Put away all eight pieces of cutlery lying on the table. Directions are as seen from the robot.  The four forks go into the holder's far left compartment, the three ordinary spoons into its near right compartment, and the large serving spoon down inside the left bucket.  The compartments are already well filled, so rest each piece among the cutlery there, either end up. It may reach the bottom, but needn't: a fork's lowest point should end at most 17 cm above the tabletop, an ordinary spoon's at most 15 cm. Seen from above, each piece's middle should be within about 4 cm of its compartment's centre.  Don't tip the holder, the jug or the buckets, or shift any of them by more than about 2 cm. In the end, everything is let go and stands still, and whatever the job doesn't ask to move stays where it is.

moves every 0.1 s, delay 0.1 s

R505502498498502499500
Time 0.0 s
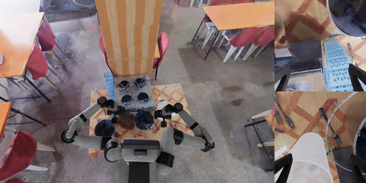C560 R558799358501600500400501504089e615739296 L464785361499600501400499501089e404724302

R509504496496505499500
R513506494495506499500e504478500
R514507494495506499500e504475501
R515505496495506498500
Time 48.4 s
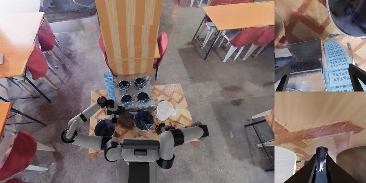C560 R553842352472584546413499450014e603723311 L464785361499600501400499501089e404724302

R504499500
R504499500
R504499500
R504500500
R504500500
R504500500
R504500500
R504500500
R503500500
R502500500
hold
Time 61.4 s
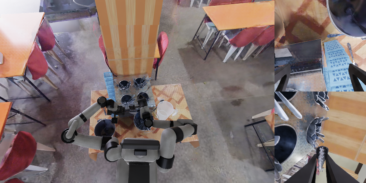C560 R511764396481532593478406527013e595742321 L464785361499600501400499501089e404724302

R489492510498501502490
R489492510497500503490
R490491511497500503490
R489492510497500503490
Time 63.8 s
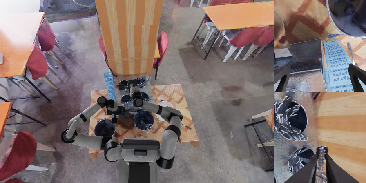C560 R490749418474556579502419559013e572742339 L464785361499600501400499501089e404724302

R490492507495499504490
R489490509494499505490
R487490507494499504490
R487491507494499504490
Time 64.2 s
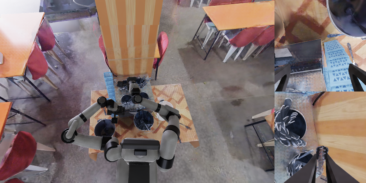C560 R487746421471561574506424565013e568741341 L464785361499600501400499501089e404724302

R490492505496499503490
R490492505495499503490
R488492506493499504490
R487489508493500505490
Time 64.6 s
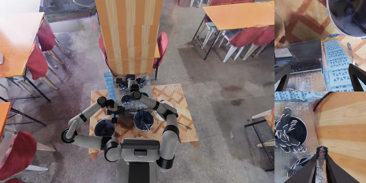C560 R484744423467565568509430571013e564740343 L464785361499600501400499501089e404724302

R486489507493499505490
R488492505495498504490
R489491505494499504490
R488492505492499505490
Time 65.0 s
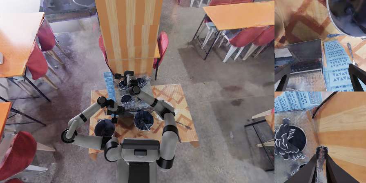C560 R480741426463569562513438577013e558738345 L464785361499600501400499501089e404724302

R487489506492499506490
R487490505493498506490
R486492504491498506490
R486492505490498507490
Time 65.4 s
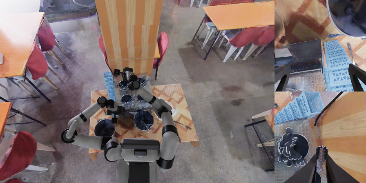C560 R477738429456573553517448584013e553735346 L464785361499600501400499501089e404724302

R485489505490497508490
R489492502494498505490
R489494502492498506490
R486495503488497508490
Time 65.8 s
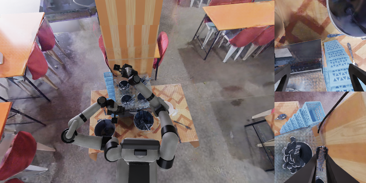C560 R473736431449574543519461590013e547732348 L464785361499600501400499501089e404724302

R489495504490498507490
R487497501490497508490
R484499501487496511490
R489506502489498509505
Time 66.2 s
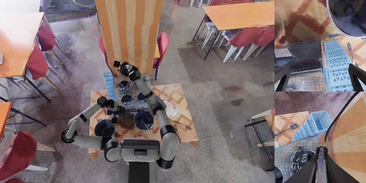C560 R469735433439573530520478595013e542729348 L464785361499600501400499501089e404724302

R492512500493498505500
R493513498495498504500
R496517500494499504500
R498518501494499503500
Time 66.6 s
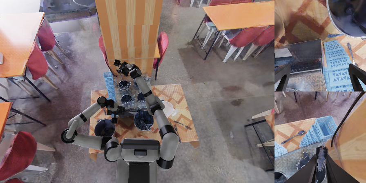C560 R467738434432570522520488597014e539729348 L464785361499600501400499501089e404724302

R498512500496499502500
R498509499
R499512499
R500516499
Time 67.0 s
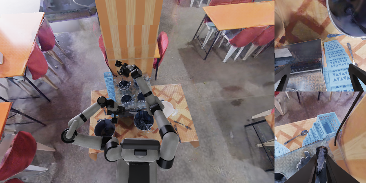C560 R467743434431570518519493598014e538730348 L464785361499600501400499501089e404724302

R501517500
R501516501
R503517502
R503518501
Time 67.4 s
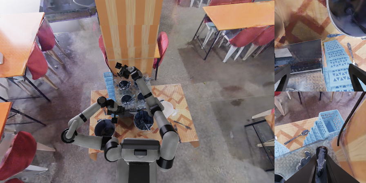C560 R467749433430569517518494598014e539734347 L464785361499600501400499501089e404724302

R502517500
R503516501
R503516501
R503517501
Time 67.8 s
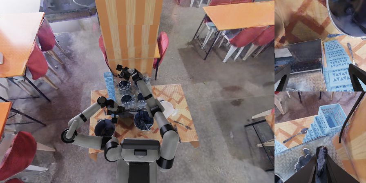C560 R468754433430569517518494598014e540738347 L464785361499600501400499501089e404724302

R502518500
R503518500
R502517501
R502516501
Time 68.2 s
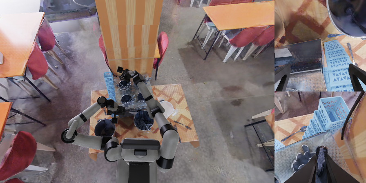C560 R469760433430569517518494598014e541741346 L464785361499600501400499501089e404724302

R502516500
R502512500
R503512501
R502511501
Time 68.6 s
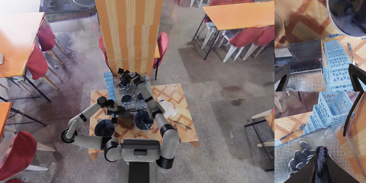C560 R469765433430569517518494598014e542744345 L464785361499600501400499501089e404724302

R502513501
R502514500
R502513500
R502511501
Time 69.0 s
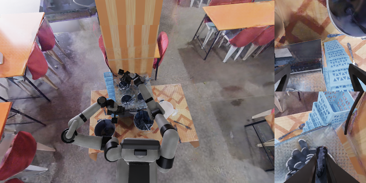C560 R470768433430569518518494598014e542745345 L464785361499600501400499501089e404724302

R502510501
R502509501
R502509501
R502509501
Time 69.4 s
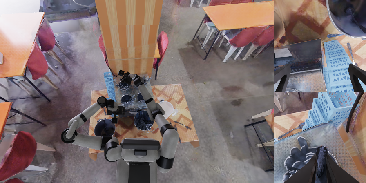C560 R470771433430569518518494598014e542746344 L464785361499600501400499501089e404724302

R501509501
R502509501
R502509500
R502509500
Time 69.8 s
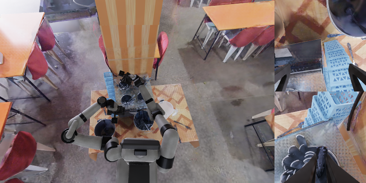C560 R470773434430569518518494598014e542747344 L464785361499600501400499501089e404724302

R501510500
R501509500
R501509500
R501509500
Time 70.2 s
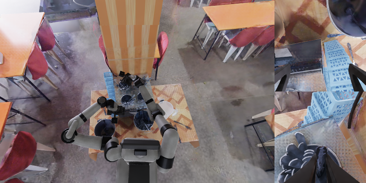C560 R471774434430569518518493598014e543748344 L464785361499600501400499501089e404724302

R501509500
R501507500
R501506500
R501505500
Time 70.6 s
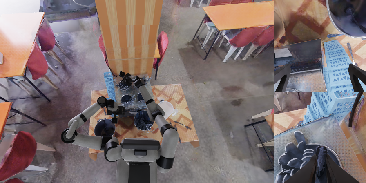C560 R471776434430569518518493598014e543748344 L464785361499600501400499501089e404724302

R501505500
R501505500
R501505500
R500504500
R500502500
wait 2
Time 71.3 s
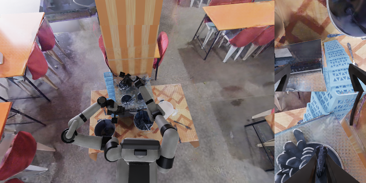C560 R471777434430569518519494598014e543749343 L464785361499600501400499501089e404724302

hold
R500500500501500500514
hold
hold
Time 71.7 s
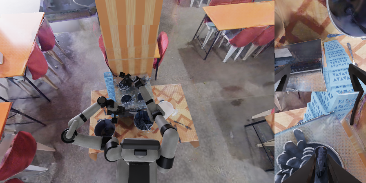C560 R471777434430569518519494598021e543749343 L464785361499600501400499501089e404724302

R501500500500500499491
R500501500
hold
R501499501500500500507
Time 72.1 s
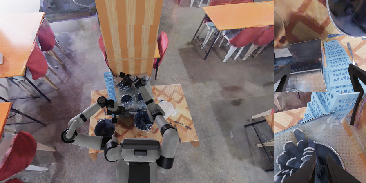C560 R471777433430569518519493598016e543749343 L464785361499600501400499501089e404724302

R501498501501500500507
R500498501501500500505
hold
hold
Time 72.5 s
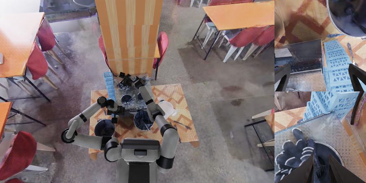C560 R471778434430569518519493598022e543749343 L464785361499600501400499501089e404724302

hold
R502493500
R504488499
R506484499501500499500
R506484499
R506483499501499498500
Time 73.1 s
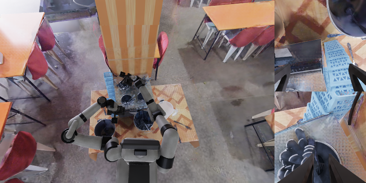C560 R472774433431570519519492598022e544749343 L464785361499600501400499501089e404724302

R505483499
R505483499501500499500
R504485499
R508488498502499497500
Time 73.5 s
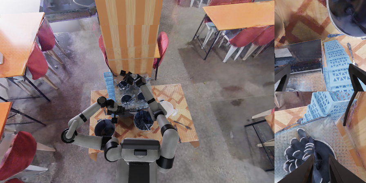C560 R475769433432571520518490598022e546747344 L464785361499600501400499501089e404724302

R511490497504498494500
R514490497505499493500
R515490498506499493500
R513492499505499494500
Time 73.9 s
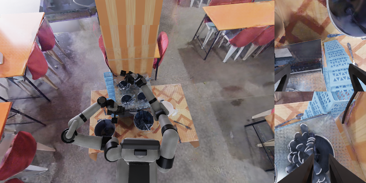C560 R478765431437575522515484598022e550746344 L464785361499600501400499501089e404724302

R514494499505500493500
R515495497505499492500
R516494497506499492500
R517495498506499492500
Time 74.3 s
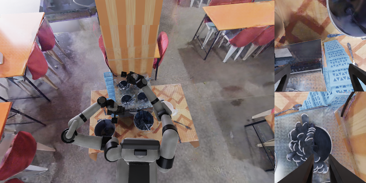C560 R483763430444579526511475596022e555746344 L464785361499600501400499501089e404724302

R517497498506499492500
R517497497506499491500
R518497497507499491500
R516497497506499492500
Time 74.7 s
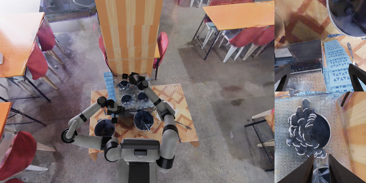C560 R489763428453582532505466594022e561745343 L464785361499600501400499501089e404724302

R517498498506499492500
R517499497506499492500
R517498496506499492500
R517498497506499492500
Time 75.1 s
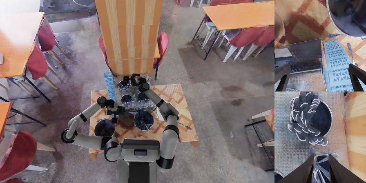C560 R494763427461584538499459591022e567743341 L464785361499600501400499501089e404724302

R512498499504500495500
R511498499504500495500
R513499497505499494500
R515499496506499493500
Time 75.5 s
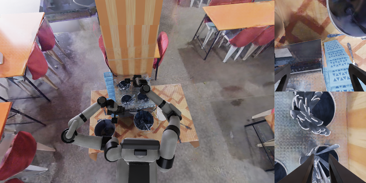C560 R499764425468585542493454589022e572742340 L464785361499600501400499501089e404724302

R518499498507499492500
R513499498505499494500
R513498498505499495500
R514498498506499494500
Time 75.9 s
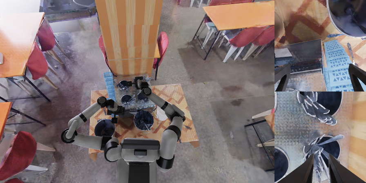C560 R504765423475585546488450586022e577741338 L464785361499600501400499501089e404724302

R515499497506498493500
R515499497506498493500
R514498498506499494500
R514499497505499494500
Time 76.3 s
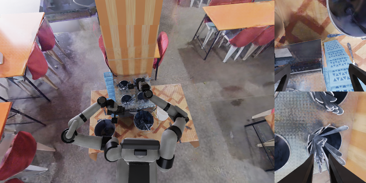C560 R509766421482584551481446582022e582739335 L464785361499600501400499501089e404724302

R515500497505498494500
R515500497506498494500
R515500497506498493500
R515501496505498493500
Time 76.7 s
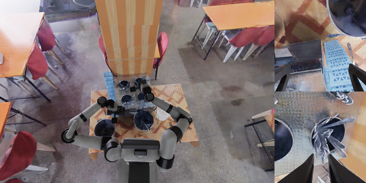C560 R515768419487582556474443578022e586737333 L464785361499600501400499501089e404724302

R511498498504499496500
R511498498504499496500
R511499497504498495500
R513501495505498494500
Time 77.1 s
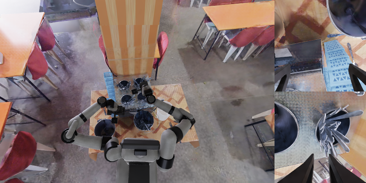C560 R519769417492580559468442575022e590735330 L464785361499600501400499501089e404724302

R515499497505498494500
R514500496505498495500
R514499498505498495500
R513501496504498495500
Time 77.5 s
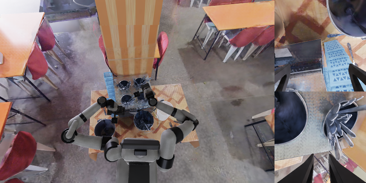C560 R524770415496578563461441571022e594733327 L464785361499600501400499501089e404724302

R514501495504498495500
R514500495504498495500
R514501495504498495500
R514501495504498495500
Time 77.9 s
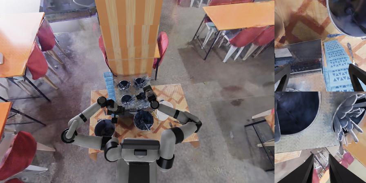C560 R529772412500575566455441567022e598731323 L464785361499600501400499501089e404724302

R514501495504497495500
R511500497503498496500
R511501497503499496500
R510501495503498496500
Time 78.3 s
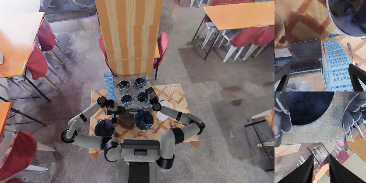C560 R534773410503573569449442563022e601729320 L464785361499600501400499501089e404724302

R512501494503497495500
R514501495503497495500
R514502494503498495500
R513501495504498495500
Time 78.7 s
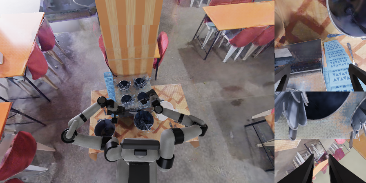C560 R539775407505570571443444560022e604726316 L464785361499600501400499501089e404724302

R512501494503497496500
R508499497502498497500
R509500497502499497500
R510502495502498497500e503487494
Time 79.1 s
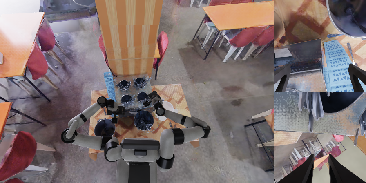C560 R543776405507568573438445557022e606723313 L464785361499600501400499501089e404724302

R513502493502497496500e504484492
R514499495503498496500
R514499496503498496500
R513502494503497495500
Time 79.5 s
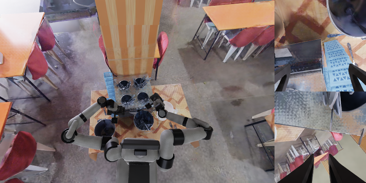C560 R547778402508566575433448553022e607720309 L464785361499600501400499501089e404724302

R512502494503497495500
R511501495502498496500
R510500494502498497500e501486493
R511501493502497497500e501485492
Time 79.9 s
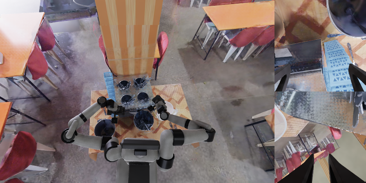C560 R551781398509564576428451550022e609717306 L464785361499600501400499501089e404724302

R514499495502497496500
R517498497503498496500
R513501494502498496500
R512503493501498496500
